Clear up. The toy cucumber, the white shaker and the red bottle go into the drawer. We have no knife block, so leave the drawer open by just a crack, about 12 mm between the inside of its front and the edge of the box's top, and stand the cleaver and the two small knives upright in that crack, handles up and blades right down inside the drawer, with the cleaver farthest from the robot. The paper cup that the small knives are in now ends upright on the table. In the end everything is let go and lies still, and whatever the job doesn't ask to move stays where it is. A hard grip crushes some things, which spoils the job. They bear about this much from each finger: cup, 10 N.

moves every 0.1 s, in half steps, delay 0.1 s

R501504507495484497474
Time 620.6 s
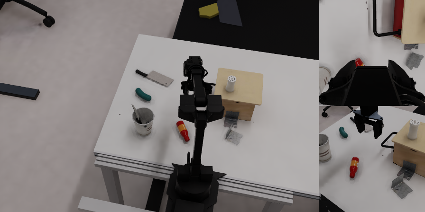C552 R531747454504600500403504523056

R504510512489468496474
R508514517488462494485
R507514518487464493500
R507514518485464494500
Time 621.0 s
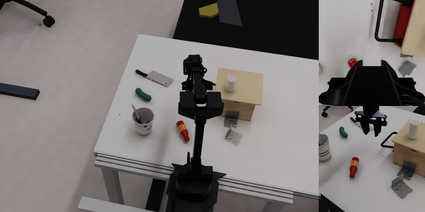C552 R533749457508600496400508503031

R505514516486464496500
R507516515488466494500
R507514515488464494500
R505514516486464496500
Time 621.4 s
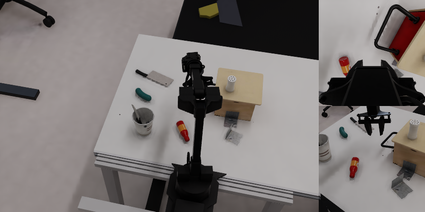C552 R534751460513599491404511476031

R505514516488464494500
R507514515487466493500
R507512515487466493500
R507514518486464496500
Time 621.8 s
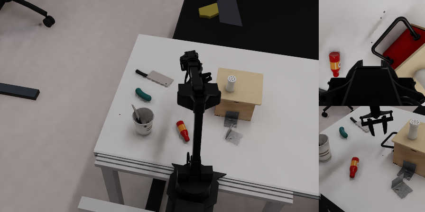C552 R536753464520597488413512451031

R505514516486464496500
R507514515488466494500
R505512516488466494500
R505512516488464494500
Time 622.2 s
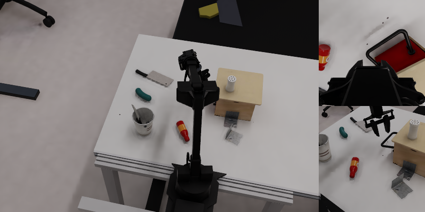C552 R537755467527595486430510430031

R505514516488464494500
R507514518489464496500
R506514521492466496500
R503510513495480497500
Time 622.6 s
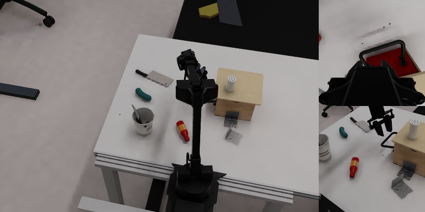C552 R538757471535593486451506413031

R503510513495482497500
R504508515493476495500
R503510513495476497500
R503510513493476498500
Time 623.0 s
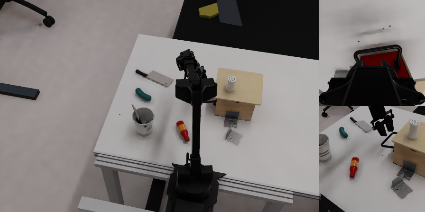C552 R539758473539591487464503407031

R504510515492476496500
R504510515495478497500
R502508509496486498500
R500504503
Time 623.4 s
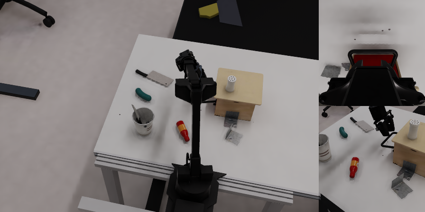C552 R540759475543590490479499402031

hold
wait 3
R516526495500502500500
R533550486500506500500
R530540483497508500500
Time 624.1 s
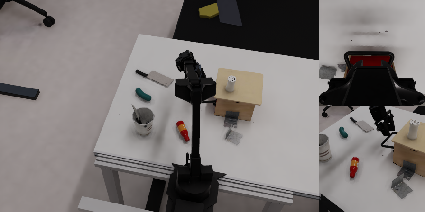C552 R540761476543590493482501402031

R530542480494508499500
R528546487
R503538495498504501500
R478522502500502503500
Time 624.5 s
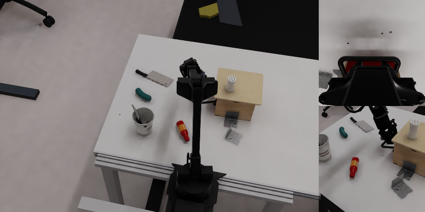C552 R544769475543590492481500402031

R454508507501502502500
R438506506497502500500
R418506510
R406508514
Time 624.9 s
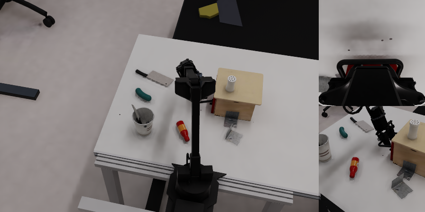C552 R540770476544589490478500402031

R429508508
R435506506
R437506505
R438508506
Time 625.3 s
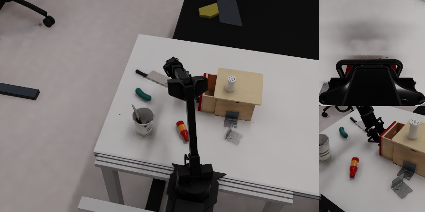C552 R528770478544589490479500402031

R453508502
R460506499
R463506499
R463506502
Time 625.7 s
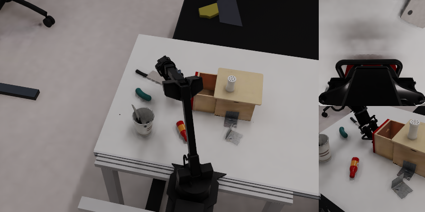C552 R522770480544589491480500402031

R464506501
R469506500
R472506497
R472506497
